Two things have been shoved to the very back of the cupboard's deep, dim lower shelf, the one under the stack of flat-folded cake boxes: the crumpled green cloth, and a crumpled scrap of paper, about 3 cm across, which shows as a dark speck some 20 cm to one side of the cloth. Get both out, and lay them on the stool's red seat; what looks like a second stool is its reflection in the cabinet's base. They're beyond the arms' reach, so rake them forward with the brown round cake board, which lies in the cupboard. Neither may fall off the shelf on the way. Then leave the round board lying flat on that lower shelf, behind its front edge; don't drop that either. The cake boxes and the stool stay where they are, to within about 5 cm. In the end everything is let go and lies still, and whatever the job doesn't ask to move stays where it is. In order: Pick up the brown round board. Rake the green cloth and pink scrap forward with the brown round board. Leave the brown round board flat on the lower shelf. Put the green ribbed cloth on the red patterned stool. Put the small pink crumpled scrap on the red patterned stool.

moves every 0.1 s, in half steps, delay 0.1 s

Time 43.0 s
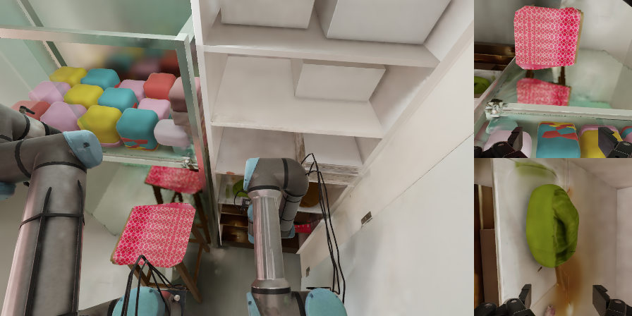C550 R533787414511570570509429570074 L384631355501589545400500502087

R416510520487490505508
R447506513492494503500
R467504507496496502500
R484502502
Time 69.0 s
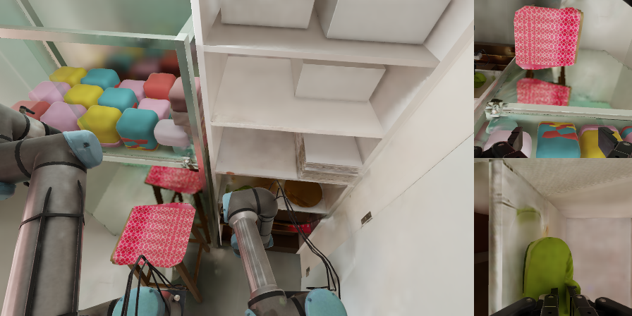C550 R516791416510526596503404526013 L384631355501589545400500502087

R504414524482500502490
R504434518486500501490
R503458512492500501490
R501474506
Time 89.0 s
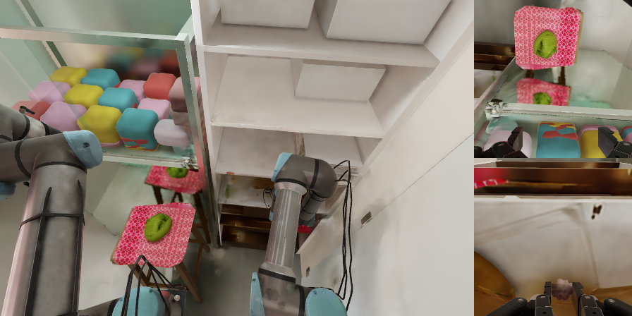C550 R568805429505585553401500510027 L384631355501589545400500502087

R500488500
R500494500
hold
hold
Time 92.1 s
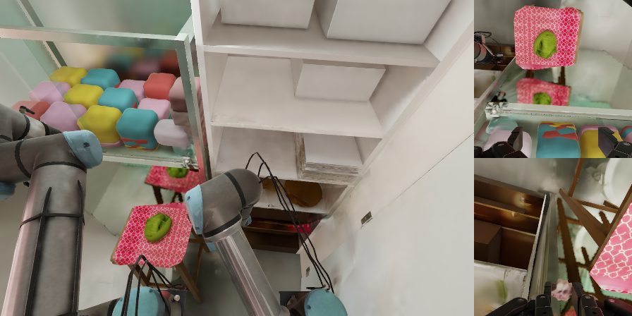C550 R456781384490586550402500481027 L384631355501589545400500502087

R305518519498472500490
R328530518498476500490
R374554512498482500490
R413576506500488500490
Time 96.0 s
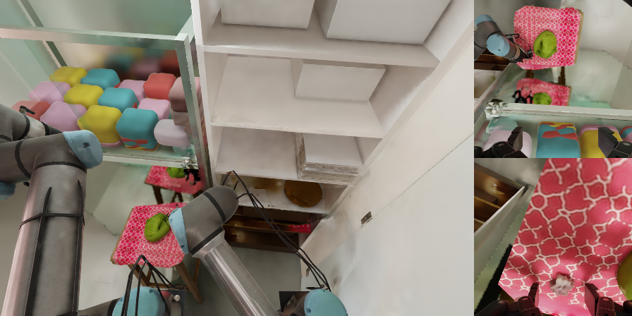C550 R427797386483586547406500467056 L384631355501589545400500502087

R511378473500500500523
R511356467500500500523
R511360467500502500519
R511370469500502500516
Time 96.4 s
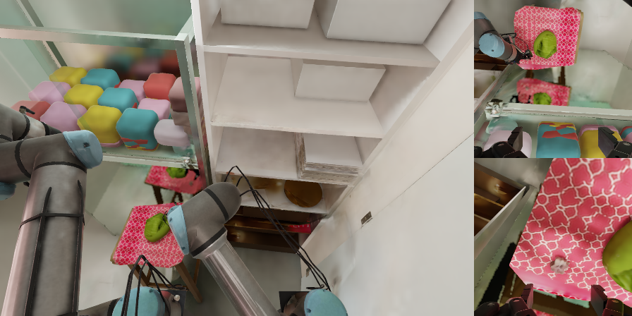C550 R428782383483586547406500467077 L384631355501589545400500502087

R510398475500502498510
R508422481500500498509
R507450489
R505470492
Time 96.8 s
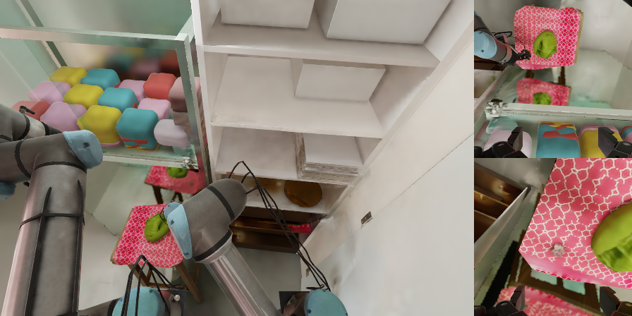C550 R429770380484587547406500467087 L384631355501589545400500502087

R502484496
R502494498
hold
hold
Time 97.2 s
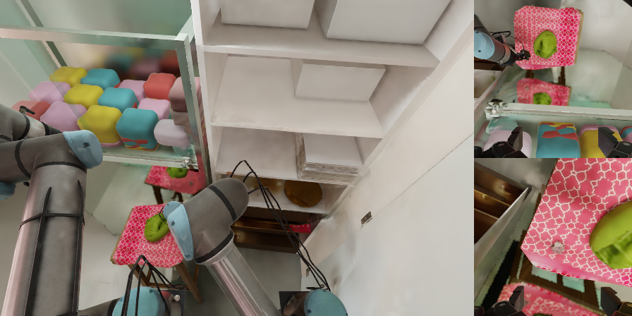C550 R429769380484587547406500467087 L384631355501589545400500502087

hold
hold
hold
hold
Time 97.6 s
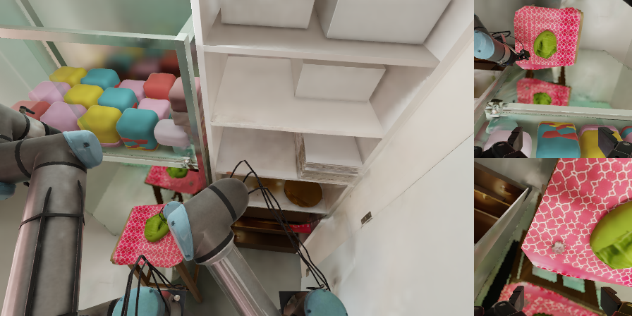C550 R429769380484587547406501467087 L384631355501589545400500502087

hold
hold
hold
hold
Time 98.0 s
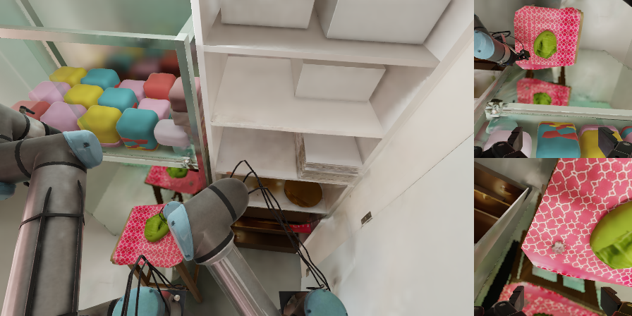C550 R429769380484587547406501467087 L384631355501589545400500502087

hold
hold
hold
hold
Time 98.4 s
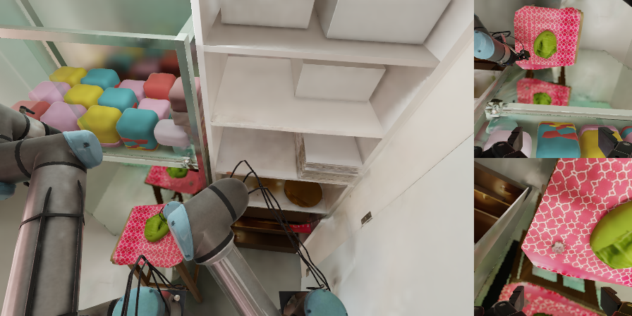C550 R429769380484587547406501467087 L384631355501589545400500502087

done
